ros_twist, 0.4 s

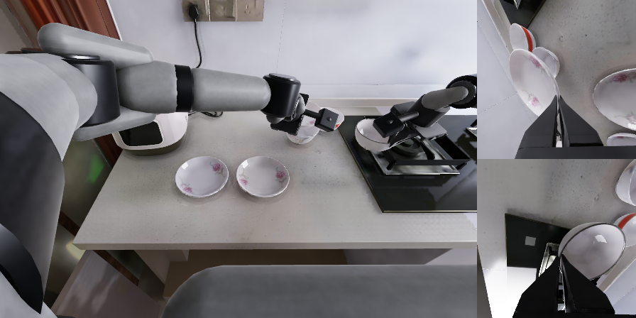R 482 -339 130, 18 6 -98, 94 29 19, 3. L 555 -85 137, 52 -26 -81, -73 36 -58, 3. Base. Camera 64 62 499, 70 0 -71, 0 -100 0

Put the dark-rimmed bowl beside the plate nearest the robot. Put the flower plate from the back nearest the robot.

right_twist: {linear: {x: 0.001, y: -0.001, z: 0.005}, angular: {x: 0.01, y: -0.01, z: 0.00}}
right_gripper: {position: 0.000}
left_twist: {linear: {x: -0.099, y: -0.036, z: -0.007}, angular: {x: 0.01, y: 0.01, z: -0.12}}
left_gripper: {position: 0.000}
cmd_vel: {linear: {x: 0.000, y: 0.000}, angular: {z: 0.000}}
